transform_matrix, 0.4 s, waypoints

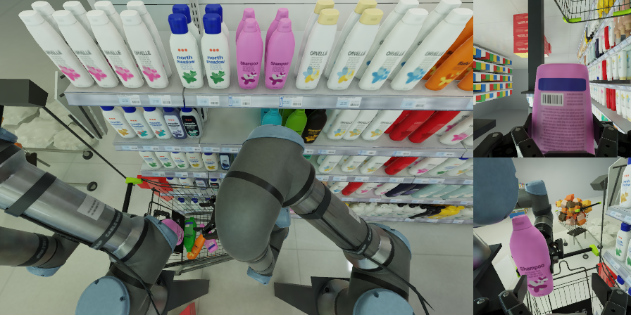R 249 166 39, 3 95 -31, 99 -7 -14, 88. L 198 254 -21, -13 -98 -15, 99 -13 0, 75. Camera 68 2 755, 52 4 -85, 4 -100 -2
right matrix: 0.155 0.987 0.028 0.249 0.303 -0.075 0.950 0.166 0.940 -0.139 -0.311 0.039; gripper: 0.088
left matrix: 0.021 0.991 -0.131 0.198 0.152 -0.133 -0.979 0.254 -0.988 0.001 -0.153 -0.021; gripper: 0.075

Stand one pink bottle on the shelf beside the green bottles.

right matrix: 0.007 0.992 0.123 0.197 0.054 -0.123 0.991 0.203 0.999 0.000 -0.054 0.016
left matrix: 0.020 0.991 -0.131 0.198 0.152 -0.133 -0.979 0.254 -0.988 0.000 -0.153 -0.021; gripper: 0.036
